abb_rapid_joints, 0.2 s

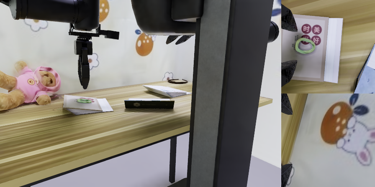R joints 18 -6 -27 -152 18 70 60, 381 -323 226, 78 25 -57, 29 -96 -3, 92. L joints -36 58 -82 -141 -55 73 -92, 259 206 83, 2 4 -100, -98 19 -2, 58. Camera -481 440 240, 81 -53 -24, -55 -83 0
T_ROB_R: MoveAbsJ [18.0,-6.2,-26.8,-152.5,17.6,69.8,60.2], vmax, fine, tool0;
T_ROB_R: g_MoveTo 92.4;
T_ROB_L: MoveAbsJ [-35.9,57.8,-81.8,-140.9,-55.4,73.1,-91.6], vmax, fine, tool0;
T_ROB_L: g_MoveTo 58.0;

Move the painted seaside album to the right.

T_ROB_L: MoveAbsJ [-38.8,58.5,-83.0,-143.4,-58.1,74.5,-96.1], vmax, fine, tool0;
T_ROB_L: g_MoveTo 58.6;
